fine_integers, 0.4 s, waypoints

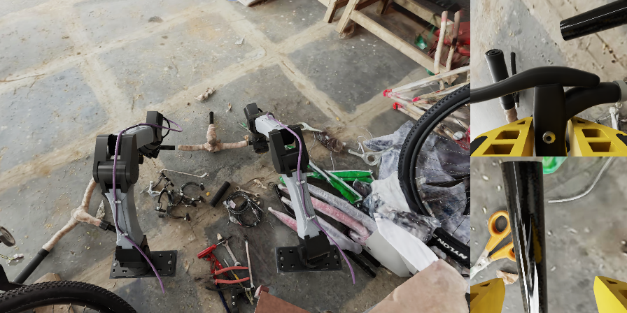R 516 -165 94, 23 -19 -95, -97 -8 -22, 61. L 441 344 171, 21 54 -82, -18 -80 -57, 21. Camera -130 -30 1123, 49 -1 -87, -3 -100 -1
51590,-16485,9409,-22394,21204,-4707,6135,44067,34386,17128,-25205,3125,-2002,2127

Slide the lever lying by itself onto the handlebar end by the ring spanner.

52970,-16444,7448,-22120,21062,-4800,6062,44075,34296,17450,-25191,3007,-2200,0
